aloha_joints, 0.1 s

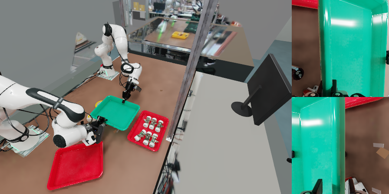R joints 8 16 9 -123 69 129 -35, 530 -206 186, 0 78 -62, -1 -62 -78, 39. L joints -3 32 -34 -108 -61 147 23, 536 37 176, -2 -79 -61, 0 -61 79, 13. Camera 1007 -563 968, -29 65 -70, 91 42 2
[-0.044, 0.563, -0.588, -1.891, -1.064, 2.567, 0.395, 0.15, 0.138, 0.276, 0.149, -2.146, 1.209, 2.257, -0.617, 0.44]

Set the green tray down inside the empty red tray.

[-0.044, 0.563, -0.588, -1.891, -1.064, 2.567, 0.395, 0.00, 0.139, 0.287, 0.151, -2.133, 1.210, 2.258, -0.617, 0.43]
